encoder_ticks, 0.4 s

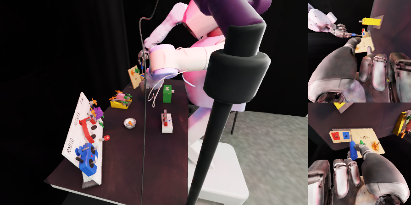R joints 141 -19 -98 85 1 -8 -18, 532 -410 187, 1 5 -100, -52 85 4, 18, tips -49 -75 197, -46 -102 198, -28 -75 101, -8 -76 93, 11 -84 84. L joints 99 -16 -36 90 18 -26 3, 428 -141 141, -13 -96 -25, 60 13 -79, 33, tips -49 74 196, -47 116 195, -28 79 96, -7 80 91, 13 87 82. Camera 236 816 597, 12 -82 -55, -99 -15 0
3647,1835,933,3013,2060,1956,1838,18,-49,-75,197,-46,-102,198,-28,-75,101,-8,-76,93,11,-84,84,3171,1869,1639,3072,2252,1752,2081,33,-49,74,196,-47,116,195,-28,79,96,-7,80,91,13,87,82

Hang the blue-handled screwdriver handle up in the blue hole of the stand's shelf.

3634,1835,933,3000,2063,1953,1831,10,-49,-75,197,-46,-102,197,-28,-74,101,-8,-76,93,11,-84,84,3180,1874,1629,3074,2236,1744,2086,36,-49,74,196,-47,116,195,-28,79,96,-7,80,91,13,87,82
